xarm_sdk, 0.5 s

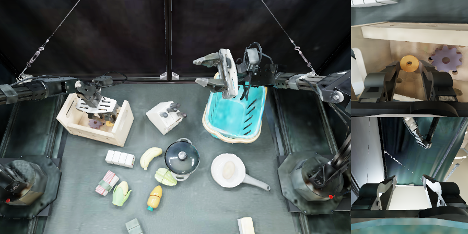R 259 -83 295, -16 89 42, -98 -11 -14, 48. L 221 218 44, -8 -29 -95, 25 92 -30, 32. Camera -160 -5 850, 44 -2 -90, -1 -100 1
right.set_servo_cartesian([258.8, -83.1, 295.2, -18.9, 63.8, 79.1])
right.set_gripper_position(660)
left.set_servo_cartesian([221.5, 217.8, 44.5, -162.3, 0.2, 164.6])
left.set_gripper_position(439)

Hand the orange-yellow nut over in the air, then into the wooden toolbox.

right.set_servo_cartesian([258.6, -83.1, 295.5, -19.0, 63.7, 79.1])
right.set_gripper_position(662)
left.set_servo_cartesian([217.5, 219.5, 36.7, -162.4, -0.4, 164.6])
left.set_gripper_position(0)
